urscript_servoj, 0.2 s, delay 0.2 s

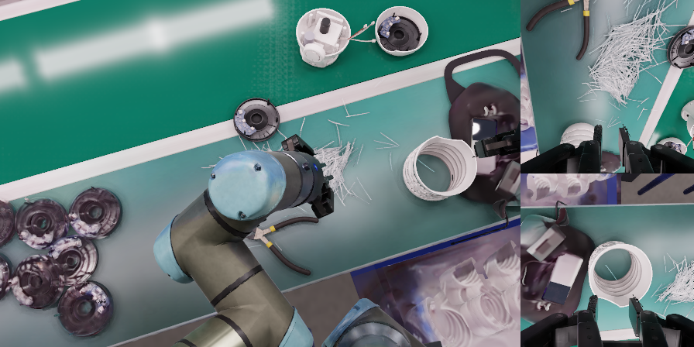R joints 39 -105 119 -108 -77 -54, 390 -482 223, 21 10 -97, -8 99 9, 35. L joints 27 -83 110 -148 -90 14, 396 -191 223, 23 -44 -87, 96 26 12, 20. Camera 194 -50 1000, 27 -5 -96, -18 -98 0
servoj([0.6765, -1.8352, 2.0819, -1.8793, -1.3459, -0.9457]) # right
rq_move(152) # right
servoj([0.4674, -1.4420, 1.9209, -2.5768, -1.5773, 0.2471]) # left
rq_move(197) # left

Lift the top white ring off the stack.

servoj([0.6702, -1.7269, 2.0832, -1.9410, -1.3880, -0.9749]) # right
rq_move(175) # right
servoj([0.4308, -1.1558, 1.6475, -2.5559, -1.6730, 0.4868]) # left
rq_move(237) # left
